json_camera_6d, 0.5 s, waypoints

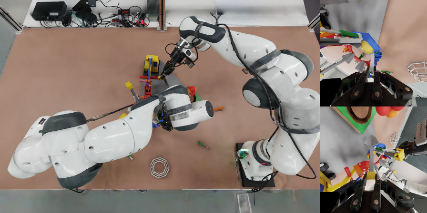R 12 -176 962, -59 73 35, 8 48 -87, 26. L -14 85 925, -59 20 78, 40 91 7, 13. Camera 1058, 0 -34 -94
{"right": {"position": [0.012, -0.176, 0.962], "rotation": [0.805, 0.486, 0.341, 0.077, 0.483, -0.872], "gripper": 0.026}, "left": {"position": [-0.014, 0.085, 0.925], "rotation": [0.696, -0.354, 0.625, 0.403, 0.913, 0.068], "gripper": 0.013}}

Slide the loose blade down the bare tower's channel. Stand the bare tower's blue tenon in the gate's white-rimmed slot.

{"right": {"position": [0.012, -0.176, 0.962], "rotation": [0.805, 0.486, 0.340, 0.078, 0.482, -0.873], "gripper": 0.000}, "left": {"position": [-0.013, 0.085, 0.926], "rotation": [0.692, -0.350, 0.631, 0.398, 0.915, 0.071], "gripper": 0.025}}
